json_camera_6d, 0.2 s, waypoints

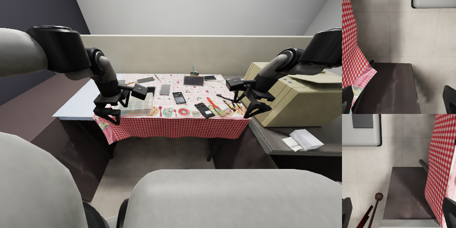R 279 -24 431, -18 70 69, 0 -70 71, 89. L -182 -4 397, 0 71 70, -1 70 -71, 89. Base. Camera 508, 0 -71 -70
{"right": {"position": [0.279, -0.024, 0.431], "rotation": [-0.984, -0.123, -0.126, -0.003, -0.703, 0.711], "gripper": 0.089}, "left": {"position": [-0.182, -0.004, 0.397], "rotation": [1.000, 0.002, -0.007, -0.006, 0.701, -0.713], "gripper": 0.089}, "base": [0.000, 0.000, 0.000]}

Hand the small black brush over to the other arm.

{"right": {"position": [0.279, -0.024, 0.431], "rotation": [-0.985, -0.121, -0.126, -0.004, -0.707, 0.708], "gripper": 0.089}, "left": {"position": [-0.182, -0.004, 0.397], "rotation": [1.000, 0.006, 0.005, -0.001, 0.703, -0.711], "gripper": 0.089}, "base": [0.015, -0.001, 0.000]}
